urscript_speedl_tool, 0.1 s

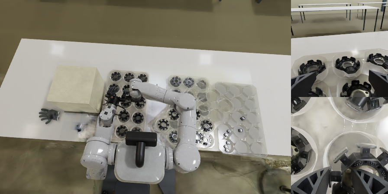R -48 1131 385, 0 100 -1, 100 0 0, 26. L -178 1074 471, 23 28 93, 97 1 -24, 80. Camera 1201, 2 94 35, 100 -2 0

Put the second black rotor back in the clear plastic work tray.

speedl(in_tool([0.006, 0.007, -0.001, -0.01, 0.00, 0.02]), a=5) # right
rq_move(217) # right
speedl(in_tool([0.000, 0.000, 0.000, 0.00, 0.00, 0.00]), a=5) # left
rq_move(0) # left
